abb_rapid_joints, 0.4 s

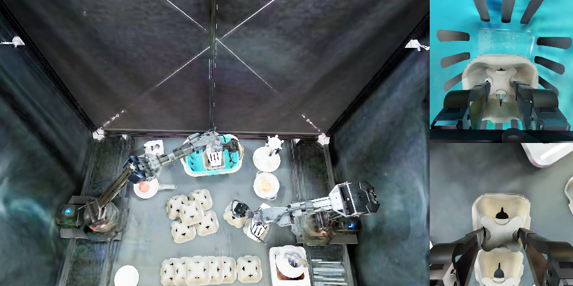R joints 5 -6 43 0 53 36, -28 -210 48, 0 -2 -100, -86 51 -1, 52. L joints 31 47 -41 -1 85 19, 277 -7 67, 0 -1 -100, 98 17 0, 30. Camera -223 -3 1254, 44 -1 -90, 2 -100 2
T_ROB_R: MoveAbsJ [4.6,-6.3,43.3,0.3,53.1,35.9], vmax, fine, tool0;
T_ROB_R: g_MoveTo 51.9;
T_ROB_L: MoveAbsJ [30.6,46.6,-41.2,-0.9,84.7,19.4], vmax, fine, tool0;
T_ROB_L: g_MoveTo 30.2;

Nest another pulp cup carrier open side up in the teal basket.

T_ROB_R: MoveAbsJ [4.1,-11.6,41.5,0.2,58.1,34.8], vmax, fine, tool0;
T_ROB_R: g_MoveTo 21.2;
T_ROB_L: MoveAbsJ [29.6,33.4,-35.5,-0.9,82.7,18.5], vmax, fine, tool0;
T_ROB_L: g_MoveTo 22.1;
